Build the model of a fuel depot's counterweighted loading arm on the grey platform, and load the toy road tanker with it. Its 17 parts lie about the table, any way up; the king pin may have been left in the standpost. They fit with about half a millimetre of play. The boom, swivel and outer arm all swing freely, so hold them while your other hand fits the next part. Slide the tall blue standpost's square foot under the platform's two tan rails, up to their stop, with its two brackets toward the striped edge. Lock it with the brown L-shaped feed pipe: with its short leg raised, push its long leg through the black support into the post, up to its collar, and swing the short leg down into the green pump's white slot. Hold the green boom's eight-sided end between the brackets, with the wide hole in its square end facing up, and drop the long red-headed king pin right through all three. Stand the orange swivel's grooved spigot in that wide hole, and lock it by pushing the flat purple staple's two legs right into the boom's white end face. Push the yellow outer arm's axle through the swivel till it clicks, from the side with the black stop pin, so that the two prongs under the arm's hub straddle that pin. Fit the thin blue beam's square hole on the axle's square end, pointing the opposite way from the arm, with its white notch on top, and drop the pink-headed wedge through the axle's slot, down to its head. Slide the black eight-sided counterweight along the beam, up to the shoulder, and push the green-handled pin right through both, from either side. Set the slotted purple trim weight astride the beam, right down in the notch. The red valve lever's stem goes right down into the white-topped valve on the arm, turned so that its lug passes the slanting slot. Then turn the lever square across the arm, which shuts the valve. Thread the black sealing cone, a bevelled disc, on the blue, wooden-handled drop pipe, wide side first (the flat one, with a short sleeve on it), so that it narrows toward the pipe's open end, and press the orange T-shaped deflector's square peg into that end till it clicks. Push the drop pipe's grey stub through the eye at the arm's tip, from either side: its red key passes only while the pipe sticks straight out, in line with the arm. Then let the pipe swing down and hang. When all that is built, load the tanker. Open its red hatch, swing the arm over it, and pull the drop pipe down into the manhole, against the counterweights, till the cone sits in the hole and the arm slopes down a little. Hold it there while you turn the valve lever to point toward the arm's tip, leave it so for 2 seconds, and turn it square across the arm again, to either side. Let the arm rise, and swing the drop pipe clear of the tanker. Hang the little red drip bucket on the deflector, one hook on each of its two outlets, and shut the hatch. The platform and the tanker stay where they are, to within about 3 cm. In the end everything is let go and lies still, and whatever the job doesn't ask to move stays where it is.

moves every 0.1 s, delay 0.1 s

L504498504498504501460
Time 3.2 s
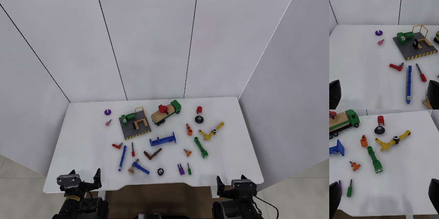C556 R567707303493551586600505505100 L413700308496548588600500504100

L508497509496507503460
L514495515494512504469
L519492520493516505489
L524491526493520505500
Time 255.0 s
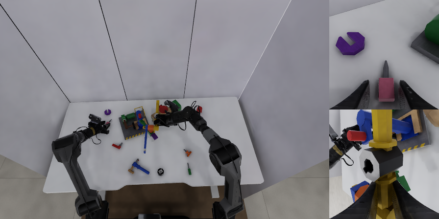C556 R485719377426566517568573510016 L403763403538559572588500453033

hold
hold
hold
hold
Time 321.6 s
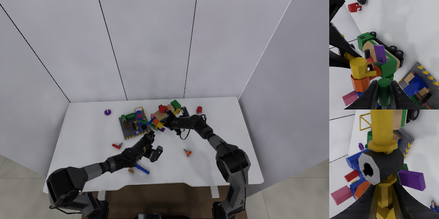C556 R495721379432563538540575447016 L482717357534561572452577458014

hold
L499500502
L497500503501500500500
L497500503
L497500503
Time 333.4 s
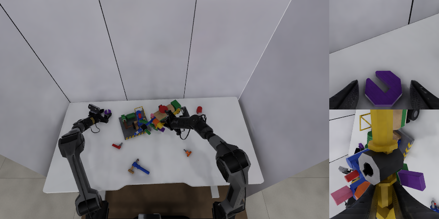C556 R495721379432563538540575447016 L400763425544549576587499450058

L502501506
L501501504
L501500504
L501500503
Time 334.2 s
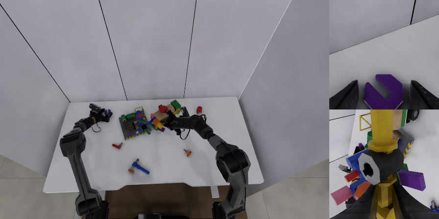C556 R495721379432563538540575447016 L401764426543549576587500451058

hold
hold
L500500500500500500481
L500500500500500500481
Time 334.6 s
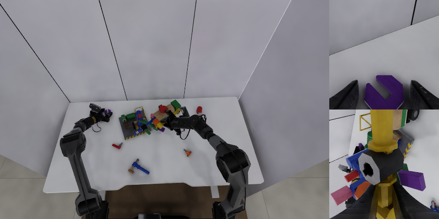C556 R495721379432563538540575447016 L400764427542549576588500452049

L500500500501500500490
hold
hold
hold
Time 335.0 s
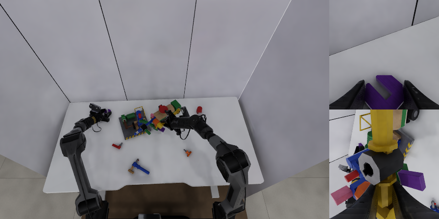C556 R495721379432563538540575447016 L400764427542549577588499452043

L501500499500501500460
hold
hold
hold
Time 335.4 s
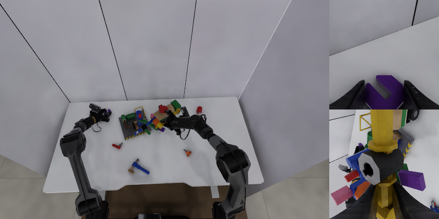C556 R495721379432563538540575447016 L400764427542548577588500452042

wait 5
R501499500503500498490
R501497500505500496490
R501497500508501493490
R501496501510501491490
R501495501511501490490
R502495501511501490490
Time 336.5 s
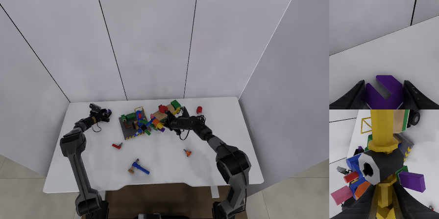C556 R495721379438565543546575453016 L401764427543548576587500451042

R502495501511502491490
R501495501511502491490
R501495501510502492490
R501495502510502492490
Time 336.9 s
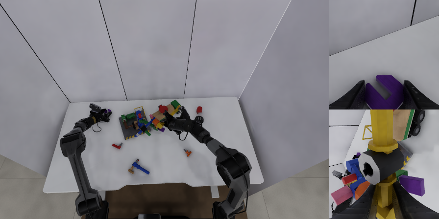C556 R495720379445566551553575460016 L401764427543548576587500451042

R501496502508501494490
R501497501505501497490
R501498501
R501498501
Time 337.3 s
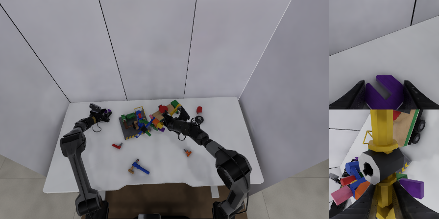C556 R495719379448566554557574464016 L401764427543548576587500451042

R501498501
R500498501
R500498501
R500498501
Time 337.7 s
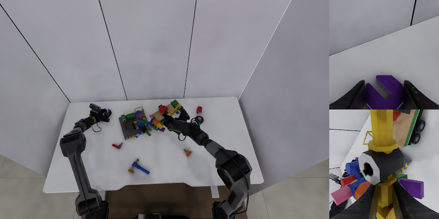C556 R495719379449566555556574464016 L401764427543548576587500451042

hold
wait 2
L500490499
L500480498500499499490
L505470493499496494490
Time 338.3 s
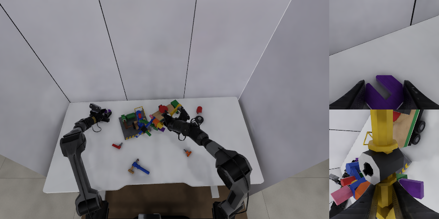C556 R495719379449566555557574464016 L401763426543549576587499451042

L509461489498493490490
L514462484498490485490
L518466482497488481490
L520469481497486479490
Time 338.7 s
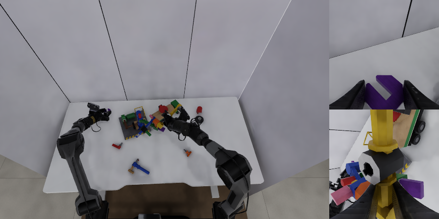C556 R495719379449566555557574464016 L404753420542547578590486459042

L521470481497486478490
L521470480497486478490
L520470480497486478490
L520470480497486478490
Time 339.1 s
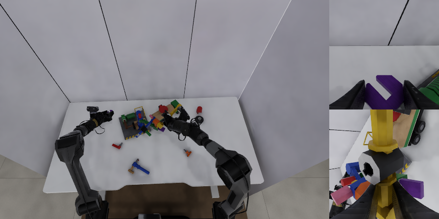C556 R495719379449566555557574464016 L411746413540543581590463475042

L520471480498486478490
L520471480498486477490
L520472480498486477490
L520473479497486478490
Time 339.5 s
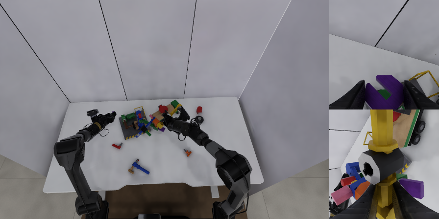C556 R495719379449566555557574464016 L418739405537538585581442491042

L520474479497486478490
L519476479497486478490
L518478479496486478490
L517480478496486478490
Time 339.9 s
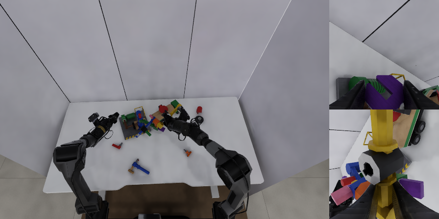C556 R495719379449566555557574464016 L425733398533534588568427503042

L517481478496486479490
L517482478495486479490
L517483478495486479490
L517484477495486478490
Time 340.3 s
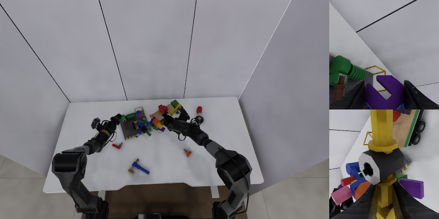C556 R495719379449566555557574464016 L432726390527532591545413518042

L517485477495485478490
L517486477495485478490
L516487477495486478490
L516489476495486479490
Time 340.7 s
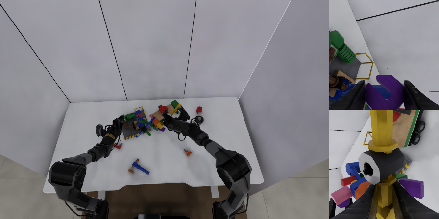C556 R495719379449566555557574464016 L438722383521532592523406527042

L516490476495486480490
L517491476494486480490
L517491475494487479490
L517492475494487479490
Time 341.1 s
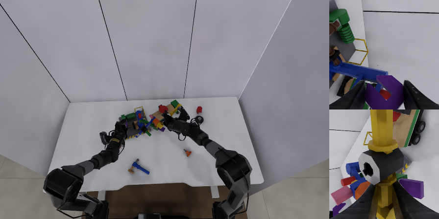C556 R495719379449566555557574464016 L445718374514533593493406534042

L517493475494487479490
L517493476495487480490
L516491477496487480490
L511490485498490486490
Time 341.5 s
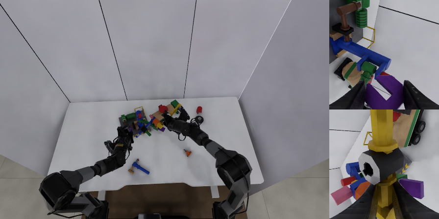C556 R495719379449566555557574464016 L452717366509538592467414539042

L510490487498491488490
L510491488498492489490
L511491488499493488490
L508493491499495491490
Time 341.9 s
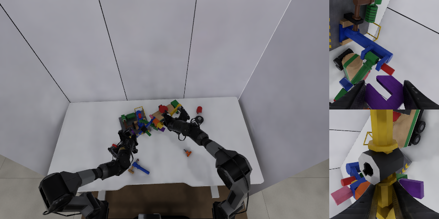C556 R495719379449566555557574464016 L456716361505540591453420537042

L506497495500496493490
L506499497500497494490
L506501497500497494490
L507504498499497495490
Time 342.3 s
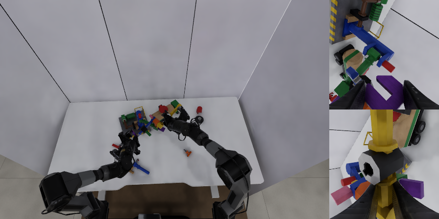C556 R495719379449566555557574464016 L457715359504540591447423536042

L507506498499497495490
L508506498499498496490
L506503499500498497490
L504501500
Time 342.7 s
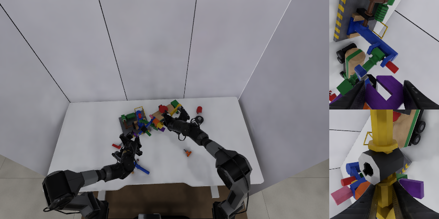C556 R495719379449566555557574464016 L458717358503541591442427535042

L503500500
L502500500
L503500501
L502500501
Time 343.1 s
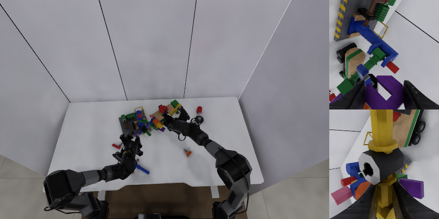C556 R495719379449566555557574464016 L459717358502541591441427534042

L502499501
hold
hold
hold
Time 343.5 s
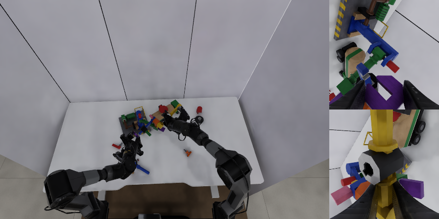C556 R495719379449566555557574464016 L459717359502541591441427534042

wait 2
L501503501
L502505502499498501490
L502506503499497501490
L502506504499497500490
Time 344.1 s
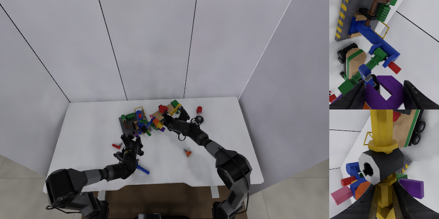C556 R495719379449566555557574464016 L460718359501542591441427534042

L501504503
L500502501
hold
hold
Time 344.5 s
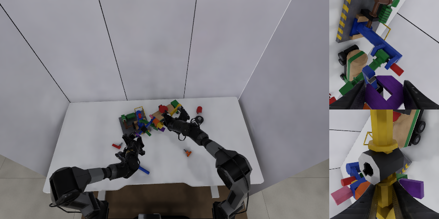C556 R495719379449566555557574464016 L460720360500542591441427534042

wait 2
L498500501
L498501502500498500490
L498502502
L498503502
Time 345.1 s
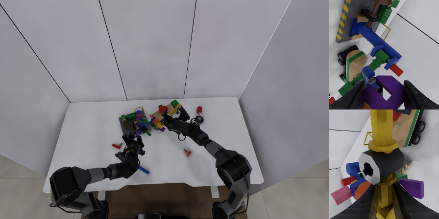C556 R495719379449566555557574464016 L460720360499542591440427533042

L498504502
L499504502
L500506502
L501508503
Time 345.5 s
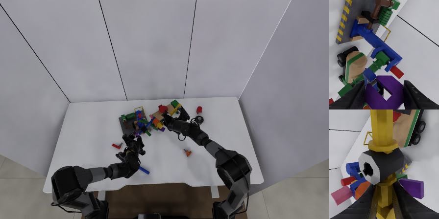C556 R495719379449566555557574464016 L460721360498543590439428533042

L501507502
L500508502
L500508502
L500509502
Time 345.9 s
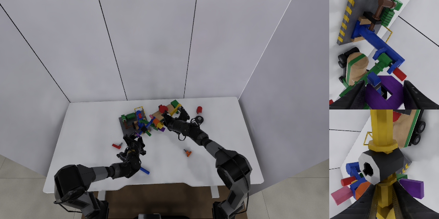C556 R495719379449566555557574464016 L461723361498542591439428532042

L500509502
L500510502
L499509502
L499508501
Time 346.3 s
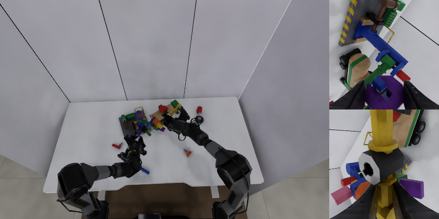C556 R495719379449566555557574464016 L461725361498542591439428532042

L499507501
L499507501
L499507501
L498507501
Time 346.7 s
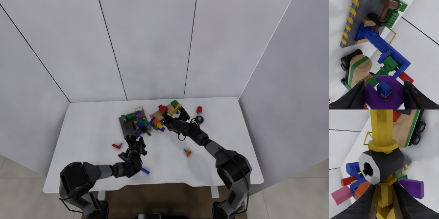C556 R495719379449566555557574464016 L462727362498542591439428532042

L498507501
L498507500
L498506499
L498506499
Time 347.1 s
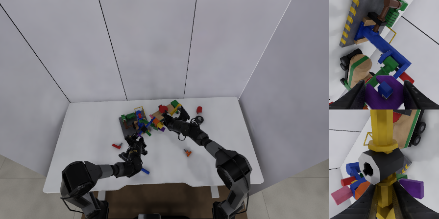C556 R496719379449566556557574465016 L462727362498541591438428532042

L498506499
L498506499
L498506499
L498505499
L498505499
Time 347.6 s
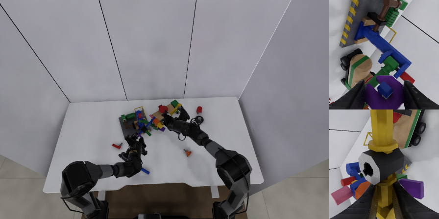C556 R496719379449566556557574465016 L462727362499541591440427532042

L498504499
L498504499
L500500500500500500490
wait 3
L499499498
L499497496501500499490
L499498497
L499499497
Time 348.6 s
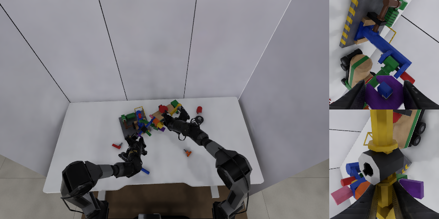C556 R496719379449566556557574465015 L462727362499541591440427532042

L499499498
L499500499
L499501499
L499502500
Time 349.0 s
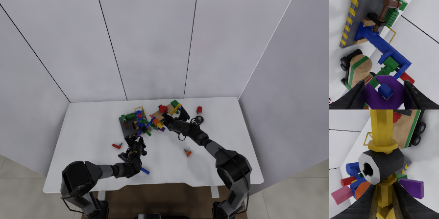C556 R495719379449566555557574465015 L461728362499541591440427532042

L500500500500500500490
hold
hold
hold
L500500500500500500516
